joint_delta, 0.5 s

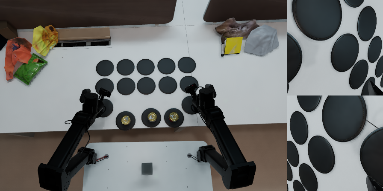R joints 8 66 43 -24 -4 69, 320 -240 115, 64 19 -75, -62 -44 -65, 87. L joints -14 65 39 -21 2 -72, 309 216 110, 62 -22 -75, 61 -46 64, 88. Camera 11 1 1098, 30 1 -95, -2 -100 -1

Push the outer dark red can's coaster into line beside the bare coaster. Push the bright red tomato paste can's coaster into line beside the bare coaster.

R681567646143536262501 L298604660168470684500
